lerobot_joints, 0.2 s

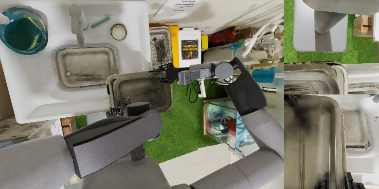R joints 98 70 -125 -91 55 -14 60, 370 -191 111, -4 78 -62, 100 8 3, 30. L joints -125 4 119 -107 -35 -3 -68, 246 -16 149, -9 14 -99, -8 99 15, 18. Camera 397 20 738, -17 -21 -96, -4 -97 22
{"right_j1.pos": 98.4, "right_j2.pos": 70.0, "right_j3.pos": -125.3, "right_j4.pos": -91.1, "right_j5.pos": 54.7, "right_j6.pos": -14.1, "right_j7.pos": 59.9, "right_grip.pos": 42, "left_j1.pos": -124.6, "left_j2.pos": 3.7, "left_j3.pos": 119.4, "left_j4.pos": -106.7, "left_j5.pos": -35.0, "left_j6.pos": -2.8, "left_j7.pos": -68.1, "left_grip.pos": 25}

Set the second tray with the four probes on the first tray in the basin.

{"right_j1.pos": 98.2, "right_j2.pos": 69.5, "right_j3.pos": -125.4, "right_j4.pos": -90.4, "right_j5.pos": 55.1, "right_j6.pos": -14.3, "right_j7.pos": 60.1, "right_grip.pos": 0, "left_j1.pos": -124.6, "left_j2.pos": 3.7, "left_j3.pos": 119.4, "left_j4.pos": -106.7, "left_j5.pos": -35.0, "left_j6.pos": -2.8, "left_j7.pos": -68.1, "left_grip.pos": 0}
